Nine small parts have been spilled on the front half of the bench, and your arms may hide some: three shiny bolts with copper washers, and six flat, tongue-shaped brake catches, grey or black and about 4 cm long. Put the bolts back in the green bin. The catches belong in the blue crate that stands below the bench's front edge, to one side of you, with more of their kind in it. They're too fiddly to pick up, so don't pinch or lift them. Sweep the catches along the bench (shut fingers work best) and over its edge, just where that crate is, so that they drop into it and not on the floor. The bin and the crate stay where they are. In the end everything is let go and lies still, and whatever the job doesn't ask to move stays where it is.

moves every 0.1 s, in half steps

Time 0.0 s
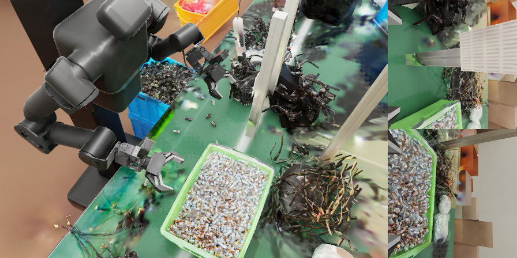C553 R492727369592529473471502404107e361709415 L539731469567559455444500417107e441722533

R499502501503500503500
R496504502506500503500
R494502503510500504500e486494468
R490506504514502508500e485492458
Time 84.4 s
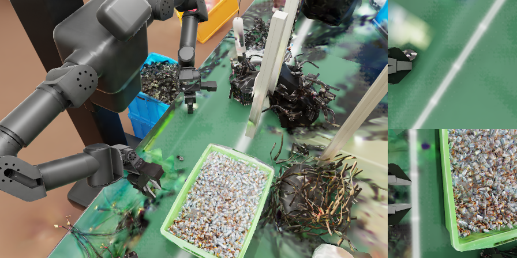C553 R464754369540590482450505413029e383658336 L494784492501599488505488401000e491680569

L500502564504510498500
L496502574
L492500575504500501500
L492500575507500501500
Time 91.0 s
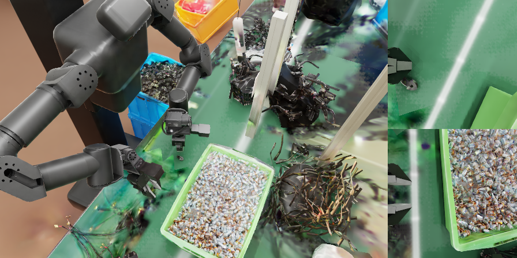C553 R464754369540590482450505413029e383658336 L483780430500600500493500400000e498715513

L500502434
L502500458e519486449
L502500466e526480456
L506500464
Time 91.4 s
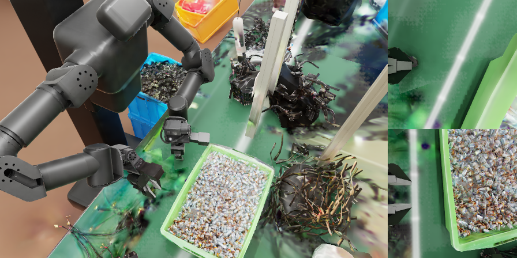C553 R464754369540590482450505413029e383658336 L483780420500600500492500400000e500713503

L503500465
L501502473
L501500479e520480467
L501500482e526474470
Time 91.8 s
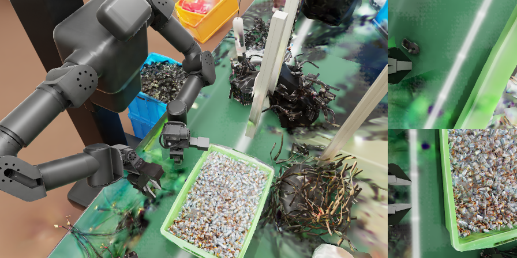C553 R464754369540590482450505413029e383658336 L482781415499600500493500400000e501712497

L510498484
L504500484501502499500
L502500486
L502500486e518478476
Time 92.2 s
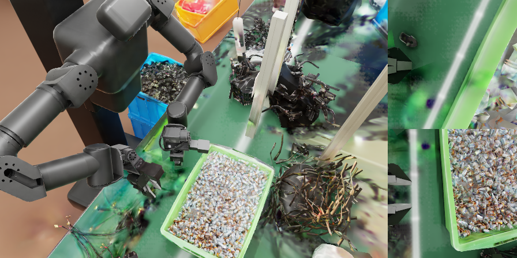C553 R464754369540590482450505413029e383658336 L482781413500600501492501400000e503709493

L503500489e522474477
L508498491
L506500497
hold
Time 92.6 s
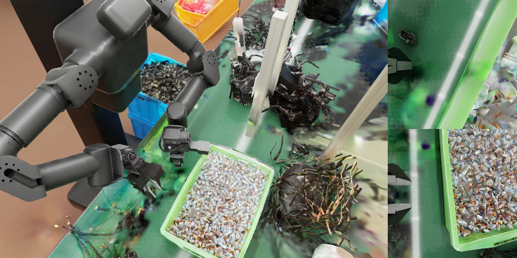C553 R464754369540590482450505413029e383658336 L482781412500600501492501400000e505707490

hold
L500508500
L501518501497502500500
L500518517
L504516534e516490521
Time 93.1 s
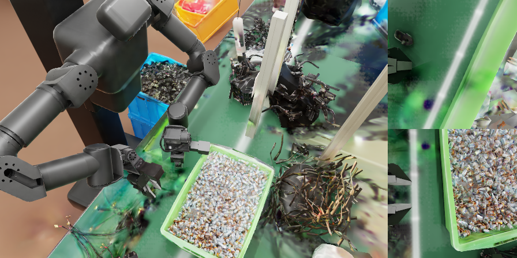C553 R464754369540590482450505413029e383658336 L483783413500600500491500400000e505707492

L502508541e523486528
L508500546
L507498551
L505498549
